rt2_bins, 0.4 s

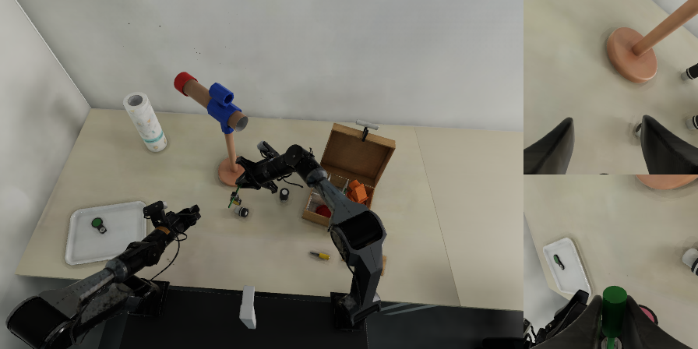R 329 42 189, -2 72 -69, -21 -68 -70, 15. L 242 204 132, 76 -26 -60, 14 -83 54, 49. Camera -97 -41 1021, 48 2 -88, 6 -100 1

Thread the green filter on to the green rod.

0 128 128 128 128 128 128 255 123 171 122 138 150 162 129
